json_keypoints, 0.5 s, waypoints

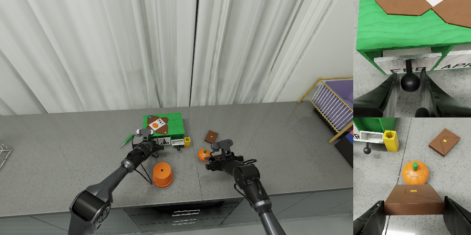R 311 -223 175, 68 17 -71, 21 -98 -4, 58. L 470 76 65, 67 -6 -74, -10 -99 -1, 19. Camera -50 -27 854, 66 -4 -75, -7 -100 0
{"right": {"points": [229.7, -243.8, 260.8, 303.2, -185.1, 176.7, 319.2, -261.2, 173.5]}, "left": {"points": [389.7, 83.0, 153.9, 468.4, 56.3, 65.2, 472.5, 94.7, 65.6]}}

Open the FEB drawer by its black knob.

{"right": {"points": [229.8, -243.0, 260.6, 305.0, -188.5, 176.8, 318.7, -257.7, 173.8]}, "left": {"points": [370.8, 83.4, 143.6, 449.8, 58.9, 55.1, 453.3, 91.4, 55.3]}}
